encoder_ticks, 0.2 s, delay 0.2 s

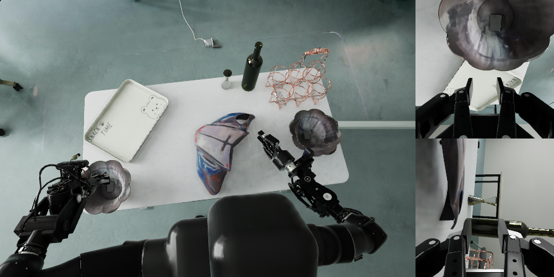R joints 0 -34 50 98 -47 -4 10, 398 -186 148, 85 47 -23, 22 8 97, 36. L joints -29 102 -30 -112 68 -31 4, 274 451 204, 41 0 -91, 0 100 0, 39. Camera 74 49 1166, 31 -1 -95, -8 -100 -1
2047,1656,2616,3165,1519,2004,2162,36,1714,3213,1708,770,2817,1695,2095,39

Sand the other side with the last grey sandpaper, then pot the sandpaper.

2048,1657,2617,3163,1518,2006,2168,36,1714,3213,1708,770,2817,1695,2095,40
